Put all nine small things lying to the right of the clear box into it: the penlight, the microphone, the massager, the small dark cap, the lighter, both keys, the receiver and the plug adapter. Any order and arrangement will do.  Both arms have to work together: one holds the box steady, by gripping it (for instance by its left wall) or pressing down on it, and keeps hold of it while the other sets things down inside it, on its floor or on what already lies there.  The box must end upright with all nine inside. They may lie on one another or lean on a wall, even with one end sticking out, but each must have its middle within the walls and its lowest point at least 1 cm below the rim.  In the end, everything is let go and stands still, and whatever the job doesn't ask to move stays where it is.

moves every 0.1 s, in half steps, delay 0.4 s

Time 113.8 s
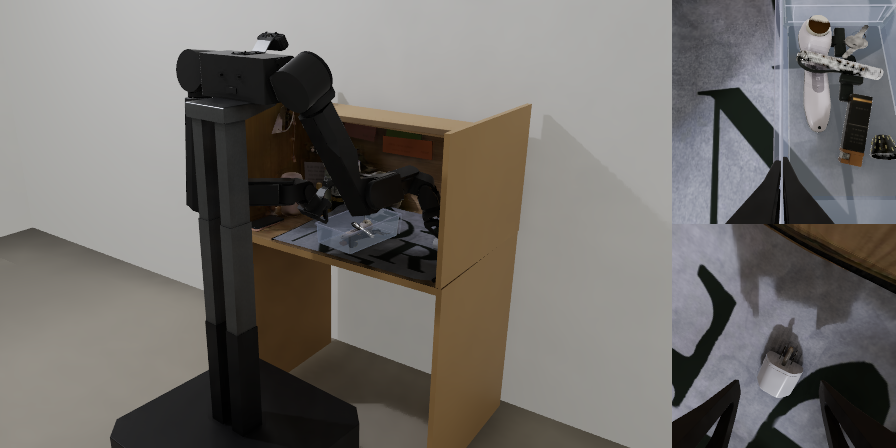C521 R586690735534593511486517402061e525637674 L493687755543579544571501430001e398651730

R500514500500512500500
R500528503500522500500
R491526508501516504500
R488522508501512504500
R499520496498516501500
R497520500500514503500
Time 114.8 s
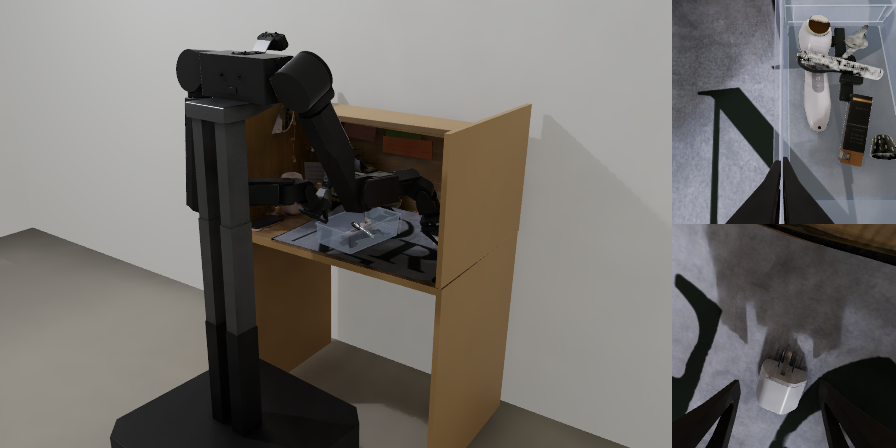C521 R586696736536593506470518406061e522638681 L493687755543579544571501430001e398651730

R497512500
R498508501
R497504503
R497500503501502502460
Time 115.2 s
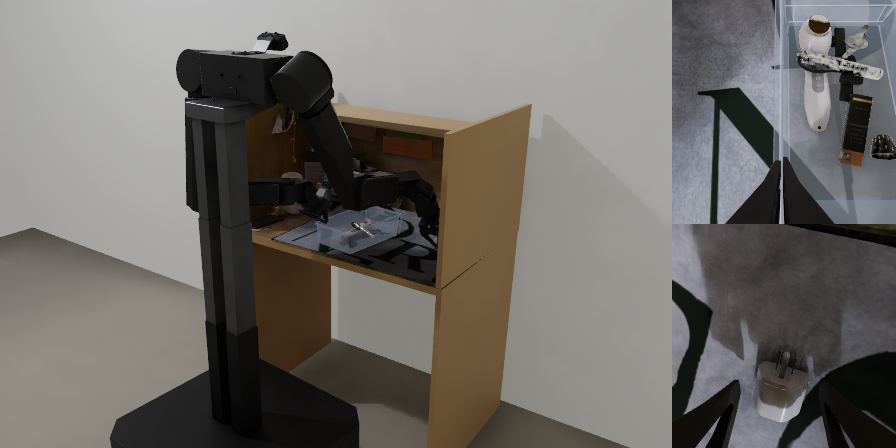C521 R586699736536593504466517407061e521638684 L493687755543579544571501430001e398651730

R500500503503502500460
R500498503502500499460
R497500500500500500461
R499500498499500498461
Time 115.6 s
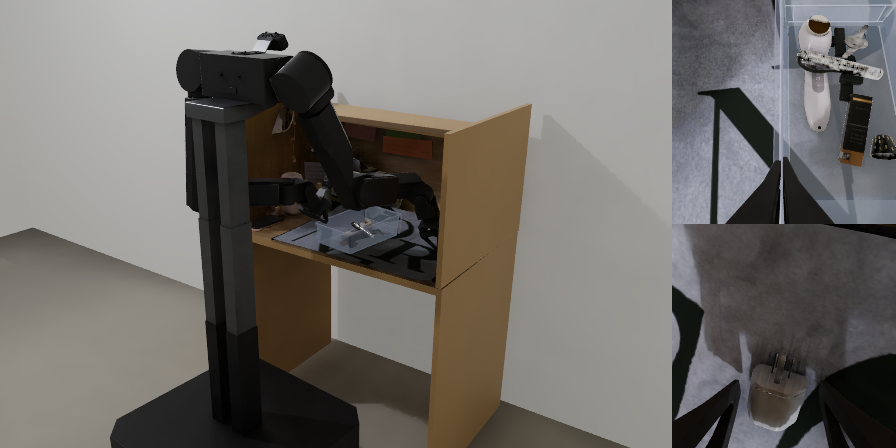C521 R585700736535594504466517408047e521638684 L493687755543579544571501429001e398651730

R498498501500500500461
hold
hold
hold
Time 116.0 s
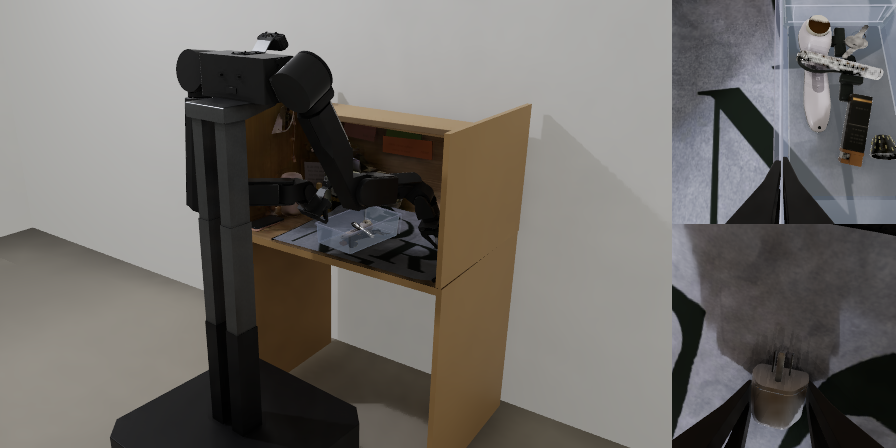C521 R586700736536593505465518408040e520638684 L493687755543579544571501429001e398651730

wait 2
R500478500
R500458500
R501428507496490493490
R493412514494480490490
R484414521490466485490
R474422531487458485490
R457436536485454486490
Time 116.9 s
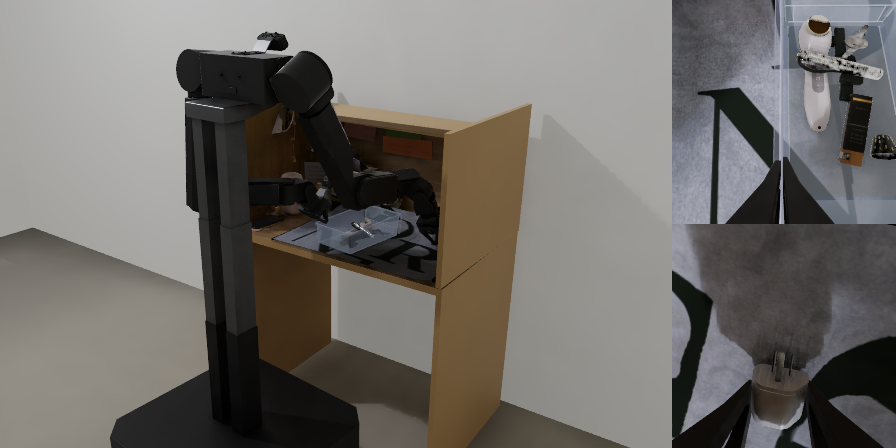C521 R582694739532595505466517407040e522637684 L493687755543579544571501430001e398651730

R450444540485454486490
R443456538487454485490e516490494
R439466536487454485490e509494498
R421484536488454489490
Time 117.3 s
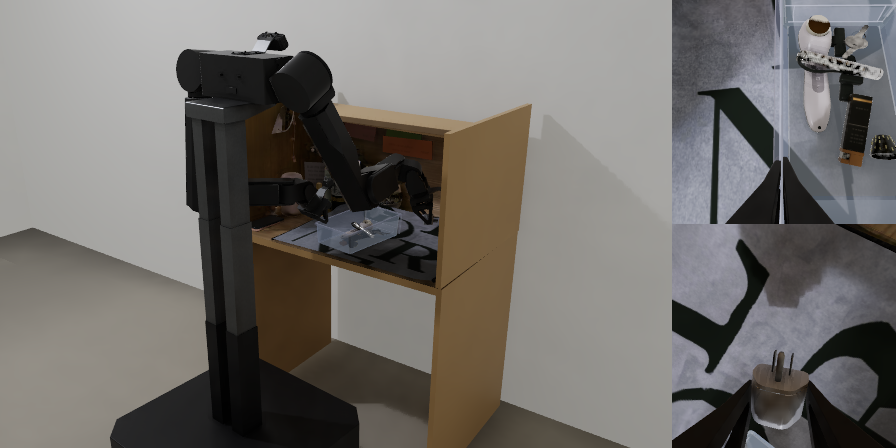C521 R575681746535594507489511401040e526635681 L493687755543579544571501430001e398651730

R414494535487452488490
R416502528487454490490
R416512525487454490490
R433544518485468497490
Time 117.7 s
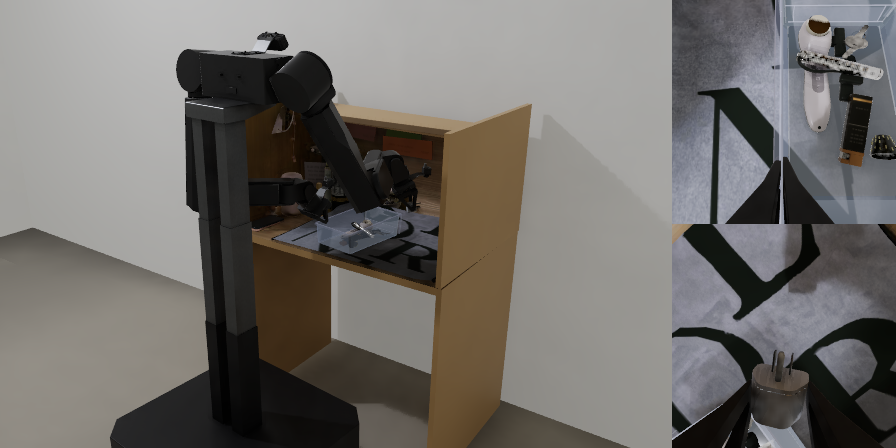C521 R561674755539592510522501402040e529633682 L493687755543579544571501430001e398651730

R444574514484480509490e477508522
R464590504485492513490
R492588491485500510490
R501570483489506509490
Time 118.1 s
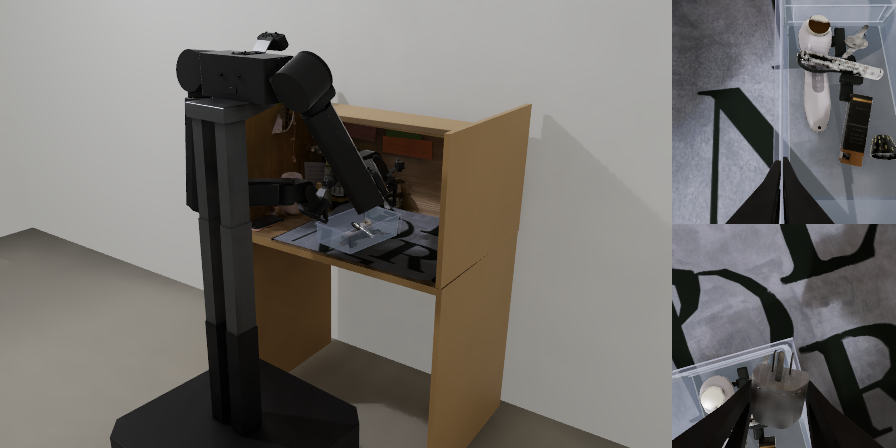C521 R544675763541590515554490416040e528633685 L493687755543579544571501430001e398651730

R504552480491506505490
R497538487494502505490
R498530489
R497522490497502503514
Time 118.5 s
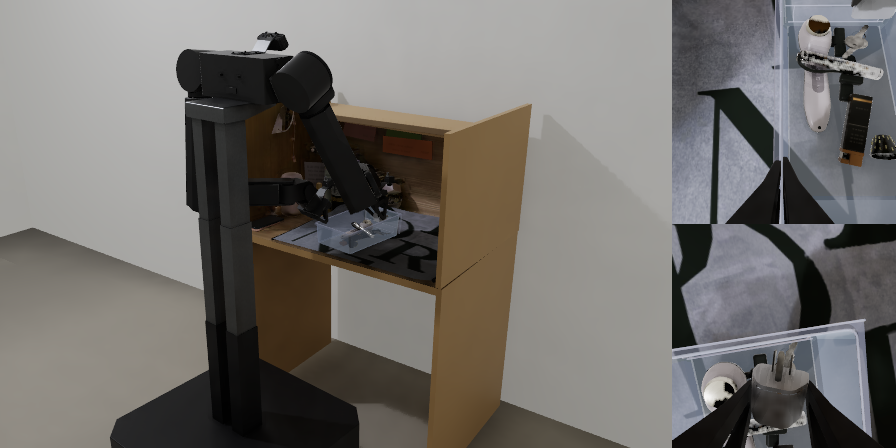C521 R539688765534593512558489419039e524635688 L493687755543579544571501430001e398651730

R495516488497502503510
R495510491498502504509
R497510490
R497508490
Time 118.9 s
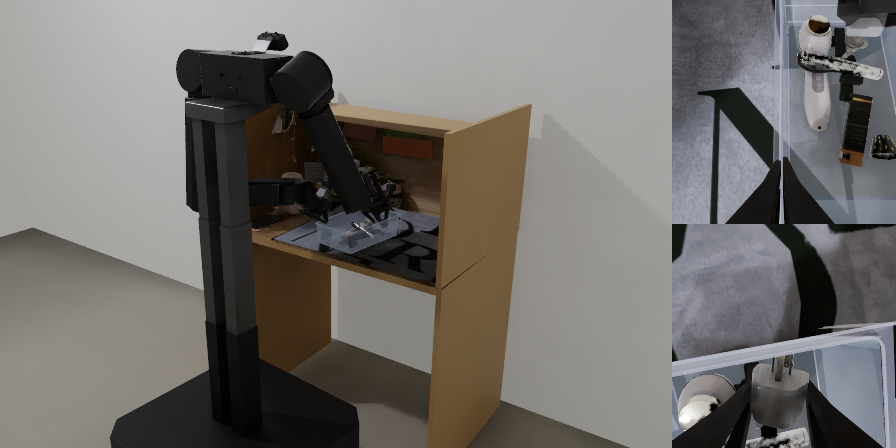C521 R540694765534594509558487419040e522636689 L493687755543579544571501430001e398651730

R495510488
R498508491
R500504494
hold
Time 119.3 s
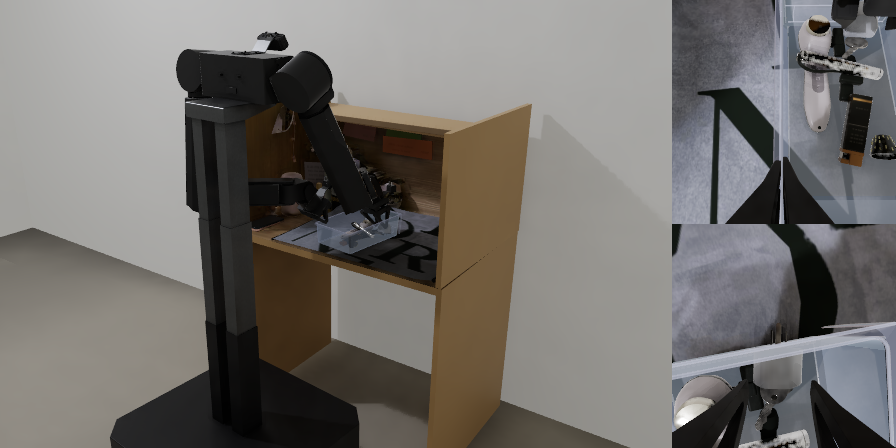C521 R540694765533594509557488419048e522636689 L493687755543579544571501430001e398651730

hold
hold
R503484497 L500498500500500500529
R502466499 L500498500500500500529
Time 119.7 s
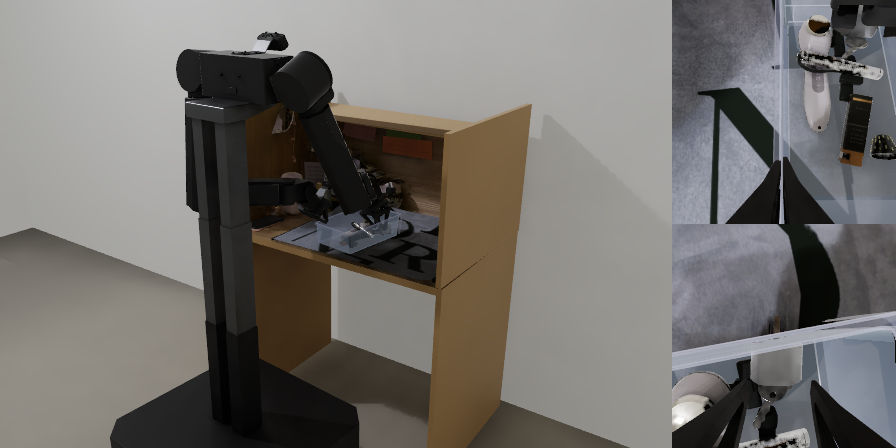C521 R539696764532594508557488419048e521636689 L493687755543579544571501430001e398651730

R508438503505498490500 L500500500500500500519
R517416504510496484500
R526404491513494484522 L497484497e499498517
R534398479514494480522 L493468492e497498518
R546420452513496484512 L493436492
R548446436506496492500 L492416494
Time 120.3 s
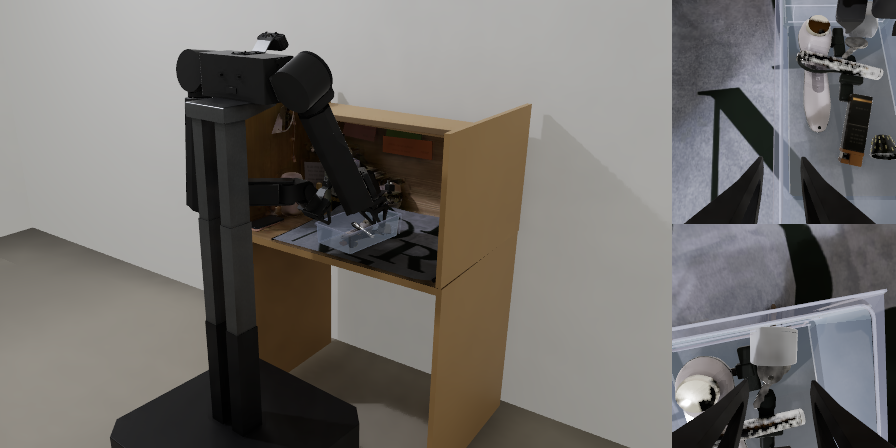C521 R538689761532594507556487418048e524635686 L493687755543579544571501430028e398651730

R539468429e549472429 L494414487502500493500
R531480434e540474436 L493422485500502494500
R519482460 L494444487
R509488474 L494458490
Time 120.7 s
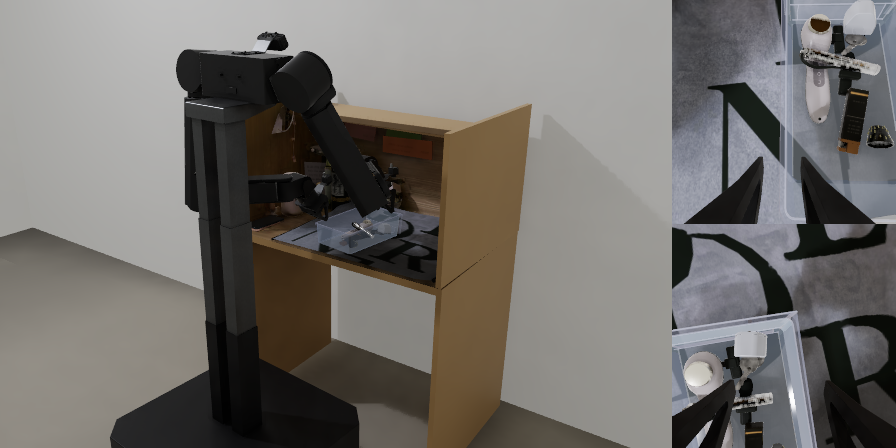C521 R544676755539591513557488419069e531632678 L491681753541580544571502430028e397651732

R501494486 L493478492
R503494492e511488491 L496490493
R505492496e510488497 L498498494
R504490499 L498500494
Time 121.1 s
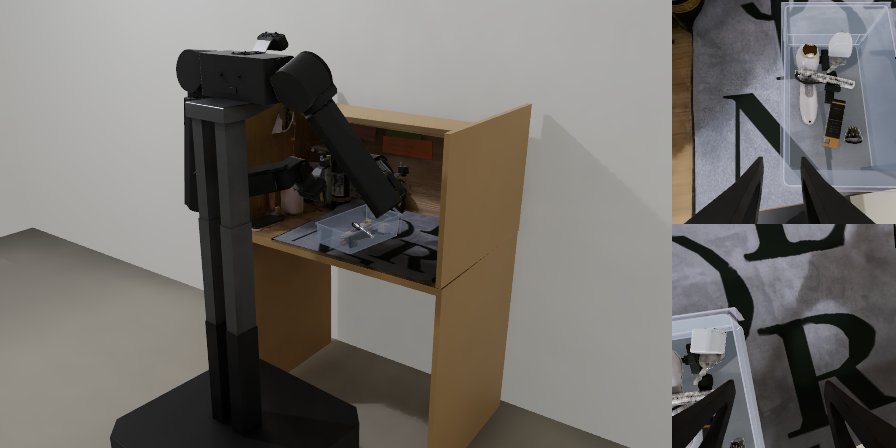C521 R549673744540591513557487419069e538629667 L490667751543579544571501430028e397651732

R507486505 L498498494
R507488502 L496498495
R507488502 L499498498
R507490502
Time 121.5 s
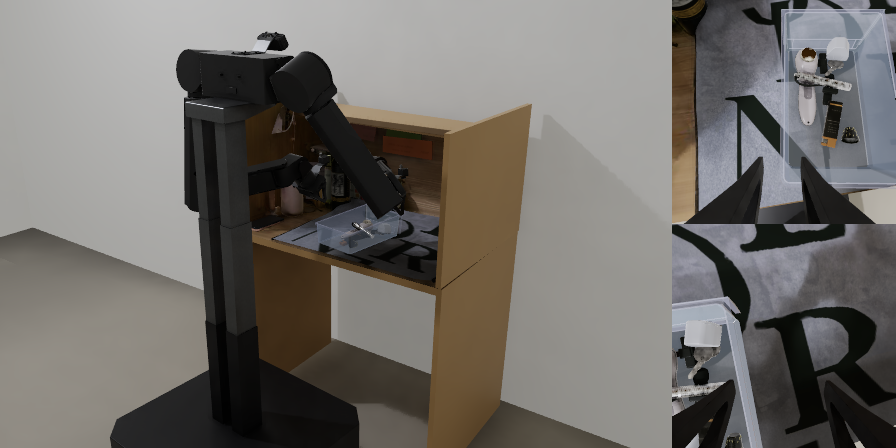C521 R549674742539591513557487419069e538628666 L490666751543579544571501430028e397651732

R503494503
hold
hold
hold
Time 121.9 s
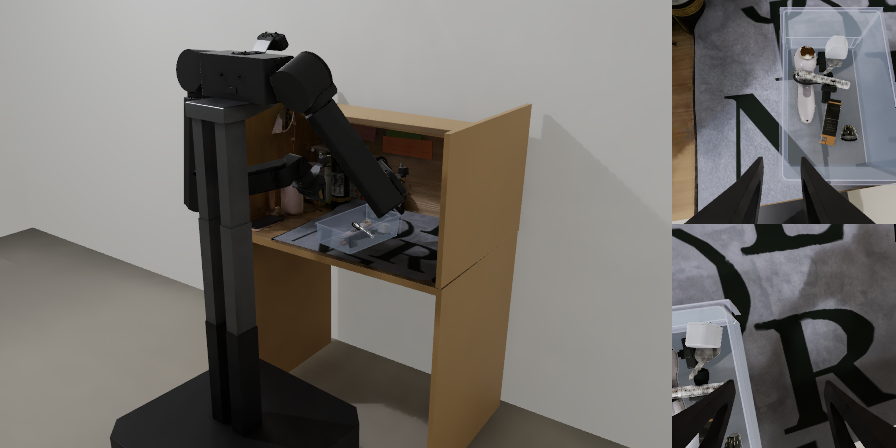C521 R550673742539591514557487419069e539628666 L489666751543579544571500429028e397651731

hold
hold
hold
hold
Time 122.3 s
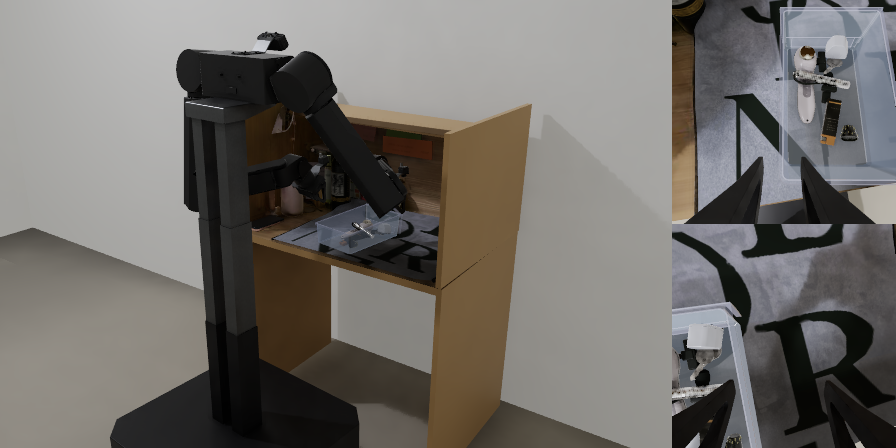C521 R550673743540591514557487419069e539628666 L489666751543579544571500429028e397651732

hold
hold
hold
hold
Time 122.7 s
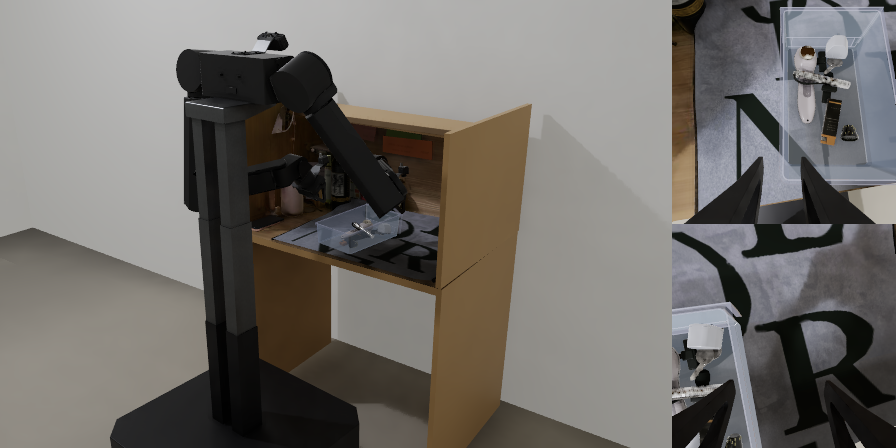C521 R550673743540591514557487419069e539628666 L489666751543579544571500429028e397651732

hold
hold
hold
hold
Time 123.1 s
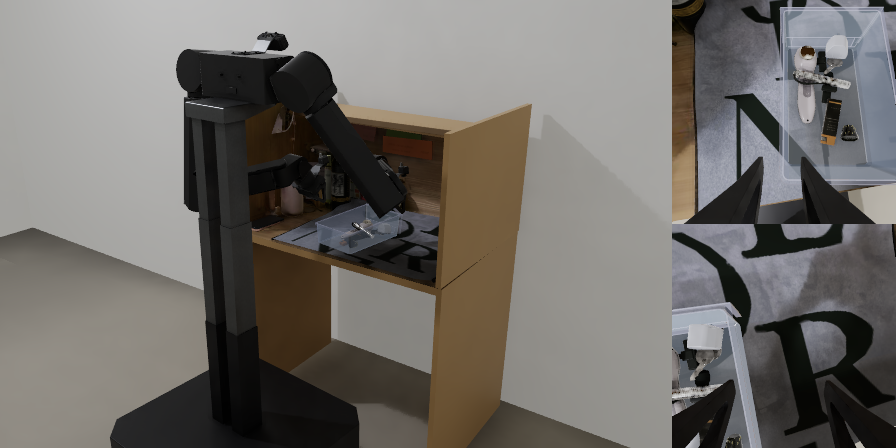C521 R550673743540591514557487419069e539628666 L489666751543579544571500429028e397651732

done
